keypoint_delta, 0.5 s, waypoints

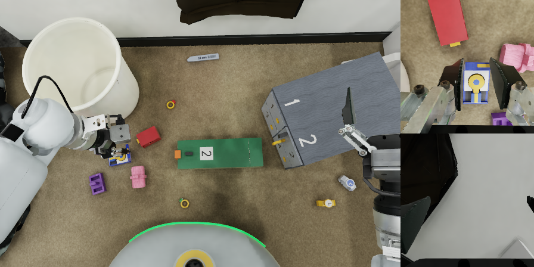R 250 386 150, -10 -18 98, 79 -61 -3, 100. L -274 754 110, 19 98 0, 21 -4 -98, 31. Camera 860, -7 98 19, 100 7 0

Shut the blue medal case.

L544528493456507496455503505
